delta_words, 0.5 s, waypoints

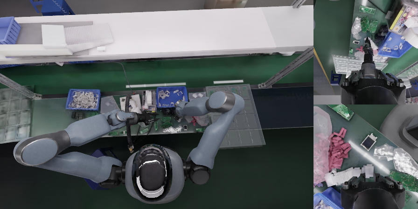R 169 1272 293, 0 100 0, -76 0 -64, 22. L 8 988 243, 74 64 21, -27 0 96, 27. Camera 1287, 0 95 31, 100 0 0

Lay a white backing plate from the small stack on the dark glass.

R right 18 up 22 near 14 tipaway 2 cw 10 tipleft 1 close 5 L right 1 tipright 1 close 1
